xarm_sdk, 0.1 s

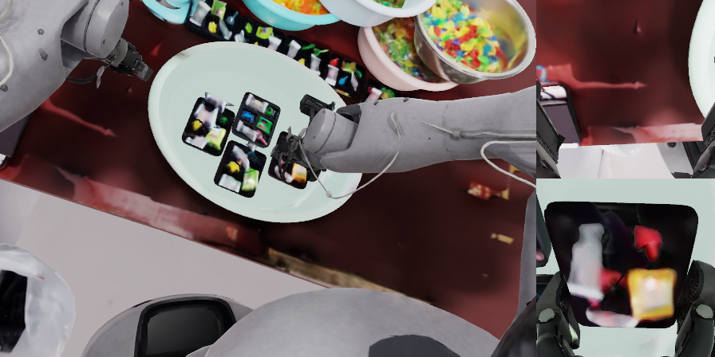R 412 -173 26, 16 -7 -98, -39 -92 0, 93. L 540 208 181, 32 -14 -94, -41 -91 0, 120. Camera 145 198 858, 25 -34 -91, -9 -94 33
right.set_servo_cartesian([411.7, -172.7, 25.7, -179.9, -10.1, -22.9])
right.set_gripper_position(657)
left.set_servo_cartesian([540.5, 208.0, 180.9, 179.9, -20.2, -23.9])
left.set_gripper_position(846)

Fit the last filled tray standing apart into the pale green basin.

right.set_servo_cartesian([413.3, -169.2, 17.1, -179.8, -10.2, -22.9])
right.set_gripper_position(552)
left.set_servo_cartesian([540.5, 207.9, 181.1, 179.9, -20.2, -24.0])
left.set_gripper_position(849)
